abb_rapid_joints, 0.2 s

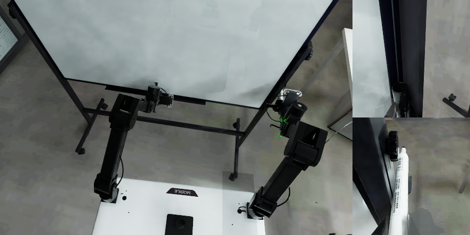R joints -21 115 59 37 -15 -3, 526 -450 100, 94 -7 -34, -8 -100 -1, 15. L joints -12 144 88 18 -8 86, 596 193 -59, 77 -4 -64, -63 6 -77, 12. Camera -159 25 980, 51 3 -86, 10 -99 2
T_ROB_R: MoveAbsJ [-20.8,115.1,59.1,37.1,-15.1,-3.1], vmax, fine, tool0;
T_ROB_R: g_MoveTo 14.7;
T_ROB_L: MoveAbsJ [-12.1,144.3,88.0,17.6,-7.5,86.1], vmax, fine, tool0;
T_ROB_L: g_MoveTo 11.7;

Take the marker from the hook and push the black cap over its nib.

T_ROB_R: MoveAbsJ [-22.0,109.1,52.5,37.7,-16.3,-4.0], vmax, fine, tool0;
T_ROB_R: g_MoveTo 0.0;
T_ROB_L: MoveAbsJ [-12.2,141.1,84.5,17.9,-7.5,86.1], vmax, fine, tool0;
T_ROB_L: g_MoveTo 4.6;
